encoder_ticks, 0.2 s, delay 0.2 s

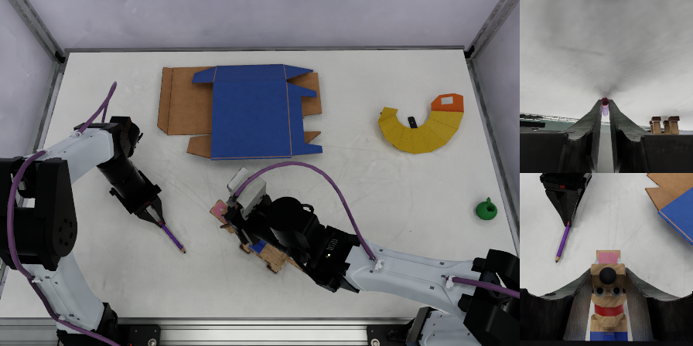R joints 59 86 41 26 5 2, 234 62 144, 55 77 -32, 81 -59 -1, 32. L joints -2 113 68 -59 12 -43, 256 237 17, -24 -21 -95, 67 -74 -1, 8. Camera -25 -3 869, 42 1 -91, 0 -100 -1
2719,3030,2515,2347,2105,2071,32,2025,3333,2827,1375,2189,1562,8

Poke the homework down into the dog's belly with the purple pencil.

2719,3030,2515,2347,2105,2071,26,2042,3351,2830,1375,2196,1583,0
